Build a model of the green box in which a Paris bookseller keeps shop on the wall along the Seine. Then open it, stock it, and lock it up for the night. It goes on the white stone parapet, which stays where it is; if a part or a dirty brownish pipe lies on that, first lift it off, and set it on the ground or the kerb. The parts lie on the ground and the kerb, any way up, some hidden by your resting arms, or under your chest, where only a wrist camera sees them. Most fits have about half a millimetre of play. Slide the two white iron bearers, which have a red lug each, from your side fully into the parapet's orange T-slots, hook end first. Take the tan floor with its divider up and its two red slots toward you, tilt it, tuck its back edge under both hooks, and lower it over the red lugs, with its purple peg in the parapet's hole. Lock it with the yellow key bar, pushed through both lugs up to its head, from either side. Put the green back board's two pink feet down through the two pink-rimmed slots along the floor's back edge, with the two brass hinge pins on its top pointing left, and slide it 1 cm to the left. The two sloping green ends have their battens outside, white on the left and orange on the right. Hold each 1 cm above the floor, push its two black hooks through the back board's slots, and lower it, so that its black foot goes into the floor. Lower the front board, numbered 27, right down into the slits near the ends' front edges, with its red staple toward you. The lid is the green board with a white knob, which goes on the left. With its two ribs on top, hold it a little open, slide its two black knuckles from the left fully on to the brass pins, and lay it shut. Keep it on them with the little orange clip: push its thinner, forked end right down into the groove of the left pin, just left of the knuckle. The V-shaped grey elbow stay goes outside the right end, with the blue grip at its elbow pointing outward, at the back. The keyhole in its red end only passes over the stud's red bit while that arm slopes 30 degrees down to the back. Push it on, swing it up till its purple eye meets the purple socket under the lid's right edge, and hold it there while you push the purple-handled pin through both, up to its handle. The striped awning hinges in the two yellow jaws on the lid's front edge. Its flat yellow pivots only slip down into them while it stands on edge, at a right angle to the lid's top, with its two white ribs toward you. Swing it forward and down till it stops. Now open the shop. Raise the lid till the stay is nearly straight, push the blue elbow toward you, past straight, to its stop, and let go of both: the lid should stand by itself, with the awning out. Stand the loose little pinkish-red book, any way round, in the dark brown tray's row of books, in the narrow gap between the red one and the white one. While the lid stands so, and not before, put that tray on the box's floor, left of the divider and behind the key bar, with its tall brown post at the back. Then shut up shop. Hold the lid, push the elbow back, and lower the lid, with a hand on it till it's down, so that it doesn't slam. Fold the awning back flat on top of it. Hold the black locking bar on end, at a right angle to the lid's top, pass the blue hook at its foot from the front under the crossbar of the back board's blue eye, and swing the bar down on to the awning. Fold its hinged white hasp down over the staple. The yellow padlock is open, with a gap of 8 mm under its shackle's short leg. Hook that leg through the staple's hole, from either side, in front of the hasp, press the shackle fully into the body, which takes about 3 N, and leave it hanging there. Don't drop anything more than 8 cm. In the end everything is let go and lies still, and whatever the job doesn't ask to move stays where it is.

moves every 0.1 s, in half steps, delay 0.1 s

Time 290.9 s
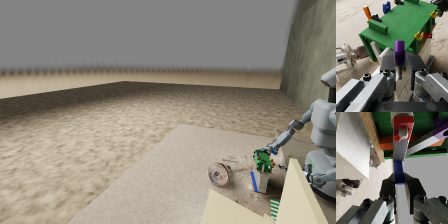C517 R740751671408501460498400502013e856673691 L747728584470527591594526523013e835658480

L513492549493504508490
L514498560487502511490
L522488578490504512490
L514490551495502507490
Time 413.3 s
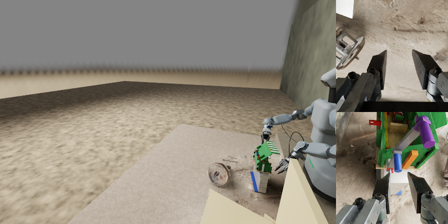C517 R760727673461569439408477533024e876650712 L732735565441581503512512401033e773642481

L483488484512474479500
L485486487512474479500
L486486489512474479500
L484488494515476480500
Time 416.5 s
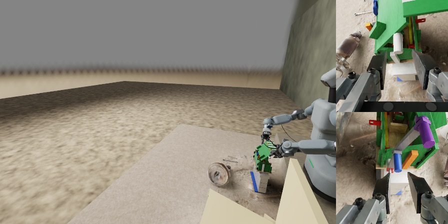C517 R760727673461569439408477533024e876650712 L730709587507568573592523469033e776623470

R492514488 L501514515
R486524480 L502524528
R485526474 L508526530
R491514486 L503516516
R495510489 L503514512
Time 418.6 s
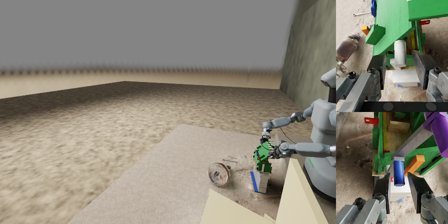C517 R756736666461569439408477533024e871656709 L730715595507568573592524469033e776633474

L500500500500500500467
L500500500502500499479
L500500500502500499486
L500500500500500500486
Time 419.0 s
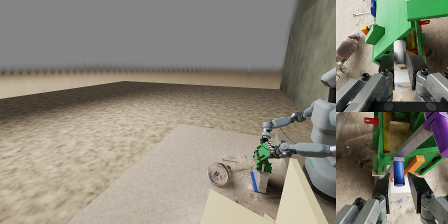C517 R756736666461569439408477533024e871656709 L730715595507568573592524469015e776633474

L500500500500498500486
hold
hold
hold
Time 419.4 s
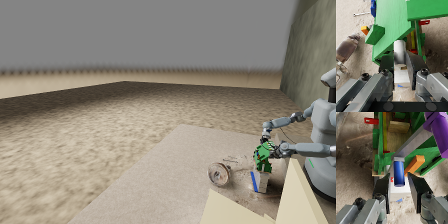C517 R756736666461569439408477533024e870656708 L730715595507568573592524469015e776633474

hold
R495500503495498489500 L498498501499500498490
R491502504492498479500 L498496501497500495490
R486498507495502485500 L498498501
R488500508494502483500 L496498502500500496490
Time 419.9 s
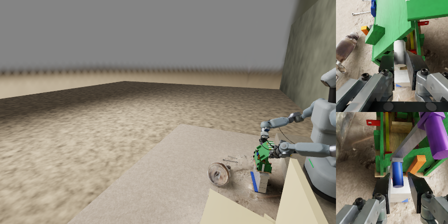C517 R755736666467570436407486533024e865657708 L730715595508568573593522469015e776634474

R491504504491500478500 L496496502499500494490
R486502507495500485500 L496498502
R488502508495502485500
R490504507492502479500
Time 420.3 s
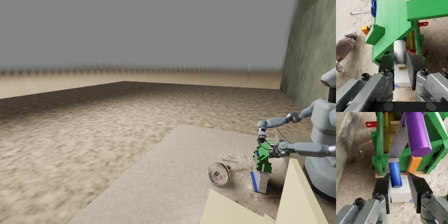C517 R753737666476571433406499533024e856658707 L730714595510569572593519469015e775635475

R489502505494500483500e451484504
R488502508494500483500e445478507 L500502500501500502490
R489508510494500478500 L502502499502500504490
R490506507496502482500 L504502498
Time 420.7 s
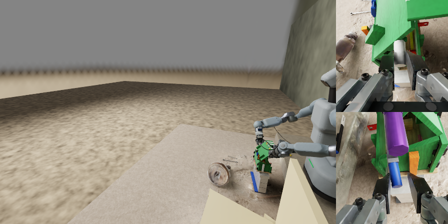C517 R751737667486569429407514533024e846656707 L730715595509568573593519470015e775635475

R491506509496502482500 L505504497501500506490
R491506509492500479500e432480489 L505506497503500510490
R489504505494500483500e441476493 L506506499502502508490
R497506512500500491500 L504502498
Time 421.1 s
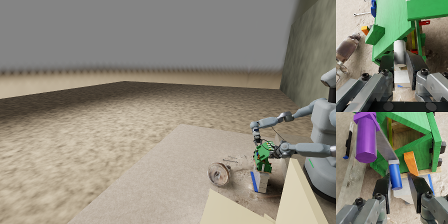C517 R749738667495567426409528532024e835654704 L730715595506567574592524470015e776633473

R502504508
hold
hold
hold
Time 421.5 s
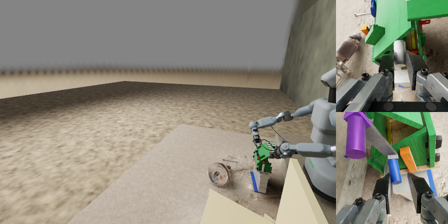C517 R749739668496567426410530532024e832652704 L731716595506567574592525470015e776633473

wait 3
R501480520 L500502500
R502462541 L500502500501500502490
R503456561 L502504499503500505490
R506458566e503456530 L504504500503500505490
R503476543e499462525
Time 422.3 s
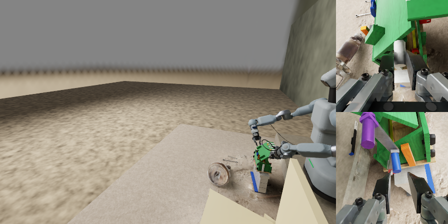C517 R750732676497566425410530531024e832649707 L731716594504567574591528470015e777632473

R510484548 L506510499504500513490
R516478555 L510518497509500527490
R513482554 L514516497507498519490
R510498531505500497500 L514516497507498519490
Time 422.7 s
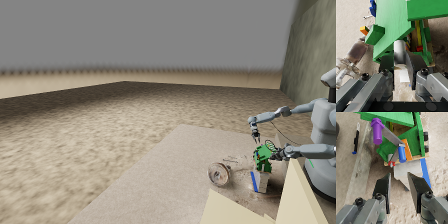C517 R751726685496566425410530532024e830640712 L732718594496564577587540471015e779629471

R504502505 L512522497510500529490
L514528497512500530490
L514528497512500530490
Re496484506 L510528497512498530490
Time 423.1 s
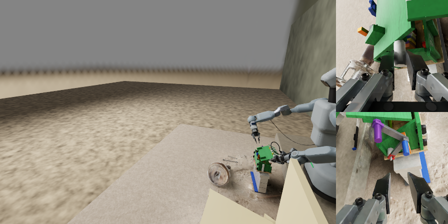C517 R752726687497567426410530532024e830638713 L734723593483556581576560474015e782629469

Re496480506 L508530498512498530490
R504504505 L504530500513498531490
L502530499513498531490
L500530500512498530490
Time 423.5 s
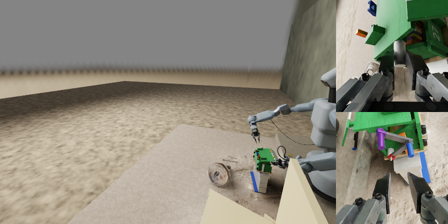C517 R752726687497567426410530532024e829635713 L735729593471543585559578480015e788636470

L496530502510498531490
Re496482506 L494528501510498529490
Re494480505 L493524499510498524490
R504502505 L491520500507498519490
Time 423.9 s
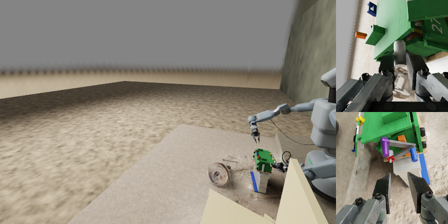C517 R752726687496567426410530532024e829634713 L735734594463529588540591487015e794646473

L493512499504498509490e499518512
L491512500504498509490
L491514500505498515490
Re495486504 L492516502506498517490
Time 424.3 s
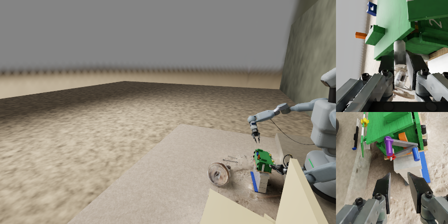C517 R752726687497567426410530532024e828633714 L735737594460522589530595491015e796652476

Re493482504 L491514500505498515490
R504504503 L491510500504498509490
L493506499
L495502498
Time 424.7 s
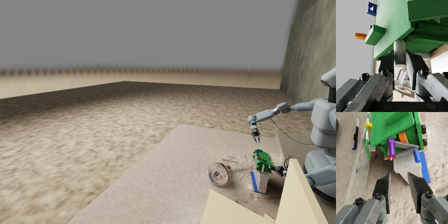C517 R752726687497567426410530532024e827631714 L734739594458515589522597494015e797657479

L496500500
L496500500
L496500500
L496500500
L496500500
L497500499
hold
L497504499500500504490
L496506500502500508490
L494506501502500508490
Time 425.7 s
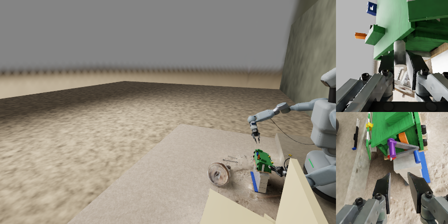C517 R752726687497567426410530532024e827631714 L733740594458514590520598494015e798658480

L494508501504500507490
L496508500504500507490
L496508500502498508490
L496506500
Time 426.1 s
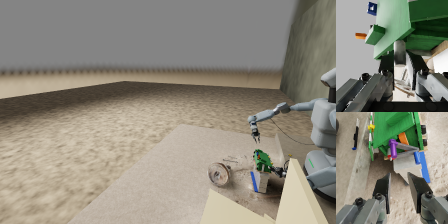C517 R752726687497567426410530532024e827631714 L733741594457509590514599497015e798661482

L500500500500500500490
hold
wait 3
L500500500501500502522
L501498502501500502522
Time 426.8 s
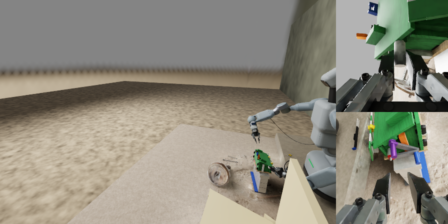C517 R752726687497567426410530532024e827631714 L733741594457508590514599497016e798661483

L501498502501500502518
L501498502500500500506
hold
hold
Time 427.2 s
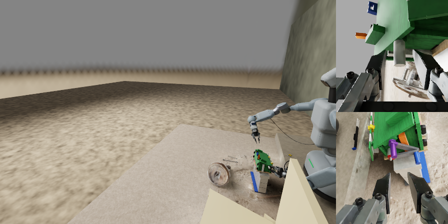C517 R752726687497567426410530532024e827631714 L733741594457509590514599497036e798661483

hold
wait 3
R500500500503500516532 L514496473501500502540
R499500498506498530532 L527494447501500502540
R509498491506496530522 L530488434499500498533
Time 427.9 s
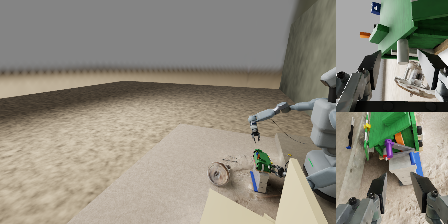C517 R751727688491569428408522533041e831630716 L734740591456507590513599498057e799659481

R506500479505494529506 L527474438501500497514
R508500480502494521500 L518472455
R508504480503496525500 L505474455500494487500
R508508480507496532500 L491466449499488476500
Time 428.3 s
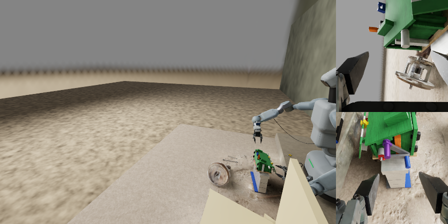C517 R751727686478569431405501531055e841628720 L738735579455508589516599498080e799651474

R514504482502496519500 L496474469499494485500
R512504479502496519500 L495496489499494480500
R507508479506498530500 L483514488499486470500
R519514471505496533500 L479518488499486467500
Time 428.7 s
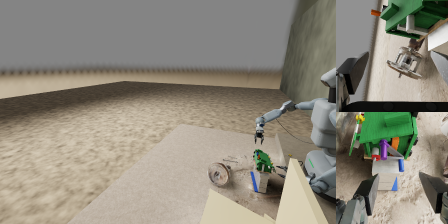C517 R752729684466566433406481529055e850628722 L735733573450517585532595499080e798642469

R521516465505494533500 L484524494500488464500
R520516464505496533500 L489526496500488464500e483486497
R520518464505496533500 L493524499501490466500
R520518464505496533500 L503524505505492464500
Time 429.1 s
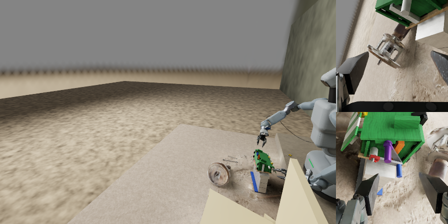C517 R755732679452560436413456524055e860629723 L732739570448531580555583503080e795638468

R518518464505496533500 L504520505508492465500
R519520466505496533500 L509514505510494466500
R519520466505496533500 L512510505512496465500
R520520468505498533500 L514502506515498466500
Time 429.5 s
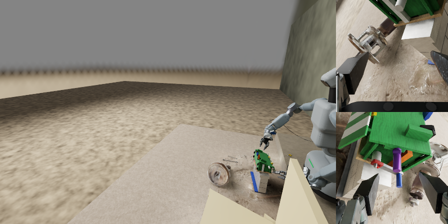C517 R757736673440549437427434519055e866634721 L733742571453540579575565512080e793637468

R518520469505498533500 L516498506516498468500
R517522472507498532500 L519492502518498469500
R515522477507498532500 L521484501521500470500
R516522479507498532500 L522476494522502472500
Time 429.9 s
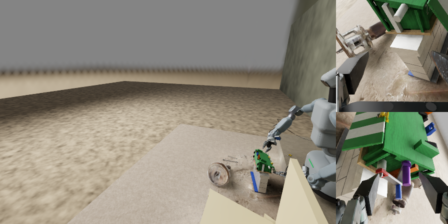C517 R760739666430535437447417513055e868641718 L737740572462539584588542521080e792635468

R515522480507498532500 L522470489525502474500
R512520483507498532500e481538478 L523466482527500478500
R508518489507498528500e477534480 L521470479525500483500
R511518495506498517500 L517480480517502489500
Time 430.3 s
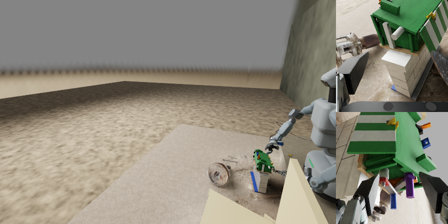C517 R762741662425519437469405509055e866649714 L741733571469528591594521525080e793634467

R508514498504500513500 L498478472515494495500
R505510497504498513500 L490480469512494497500
R505510496503498512500 L491484473512496497500
R504508500503500510500 L492488479510496497500e554532514
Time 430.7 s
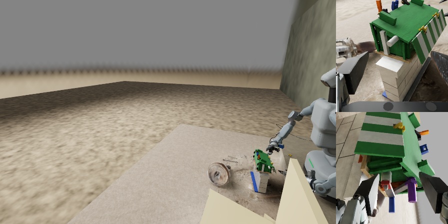C517 R763743661424512436480402505055e864653711 L744729568471520594595512527080e810642468

R504508500504500507500 L493492481508496498500
R504506498503500505500 L497492484505498497500
R503504496501500506500 L497492486505498497500
R504504498 L500496491e534522515
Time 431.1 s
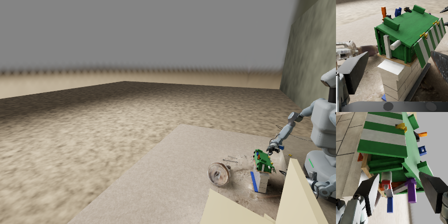C517 R764743660423508437486401504055e862657708 L743726565470514594595508529080e818647470

R504506498505498515500 L499502494e540528518
R504506498509496531500 L496502495
R504512498505498520500 L496500495
R503514505 Le512508505
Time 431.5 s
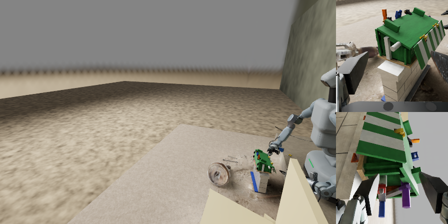C517 R764743659424499435500400501055e860661705 L743726564470514594595508529080e823650472

R502504508 Le510508506
hold
hold
hold
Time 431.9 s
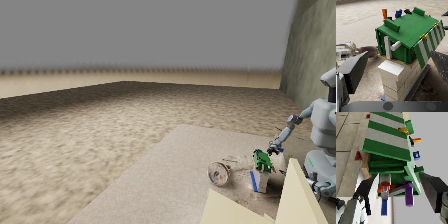C517 R764744660424499435500400501055e859662704 L743726564470514594595508530080e824651473

R499502489
R497502475499502503500
R493502468
R491500464
R490498469
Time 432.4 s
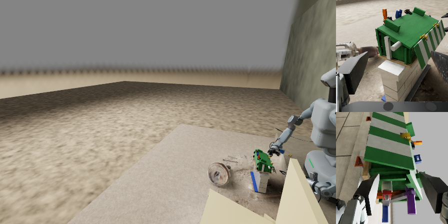C517 R763745655423499436501400500055e859663703 L743726564470514594595508529080e824651473

R490498467
R503492474
R516484483
R522480491
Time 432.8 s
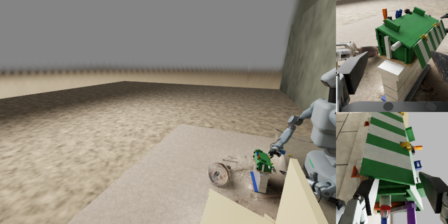C517 R763744651423498436502400501055e860663703 L743726564470514594595508529080e824651473

R522478489
R520476486
R520476486
R513484489
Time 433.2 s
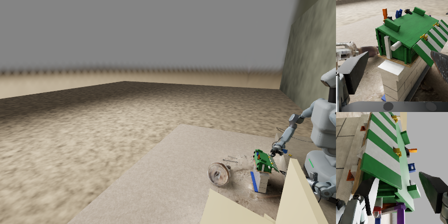C517 R767740650423499436502400500055e864660706 L743726564470514594595508529080e824651473

R505494493e513500500
R502500495e510504497
R500498496
R500498496
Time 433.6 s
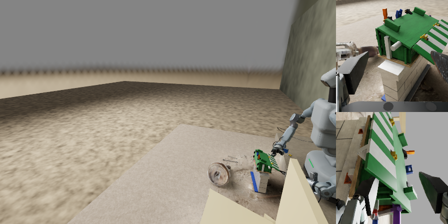C517 R768739649423498436501400501055e866659707 L743726564470514594595508530080e824651473

R500498496
hold
hold
R506502495499500498460
R513506494500500500460
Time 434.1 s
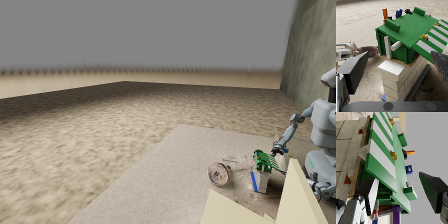C517 R769738649423499436501400501050e867659707 L743726564470514594595508529080e824651473

R515506495500500500467
R513508496500500500486
R510506497500500500495
R512506497
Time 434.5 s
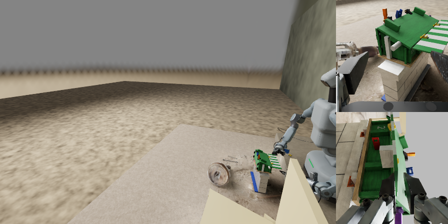C517 R771739648423498436501400501013e868659706 L743726564470514594595508529080e824651473

R513506496
R513506496
R508506498
R503502501
